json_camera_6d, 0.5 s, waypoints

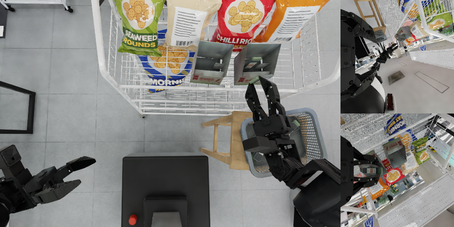R 258 -94 575, -14 -92 36, 54 -38 -75, 28. L -197 141 493, 94 -33 -10, 0 28 -96, 94. Camera 697, 3 -11 -99
{"right": {"position": [0.258, -0.094, 0.575], "rotation": [-0.829, -0.086, -0.552, 0.540, -0.378, -0.752], "gripper": 0.028}, "left": {"position": [-0.197, 0.141, 0.493], "rotation": [-0.341, -0.902, -0.264, -0.005, 0.283, -0.959], "gripper": 0.094}}

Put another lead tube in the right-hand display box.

{"right": {"position": [0.305, -0.131, 0.544], "rotation": [-0.189, -0.394, -0.899, 0.981, -0.110, -0.158], "gripper": 0.017}, "left": {"position": [-0.197, 0.141, 0.493], "rotation": [-0.341, -0.902, -0.264, -0.005, 0.283, -0.959], "gripper": 0.094}}
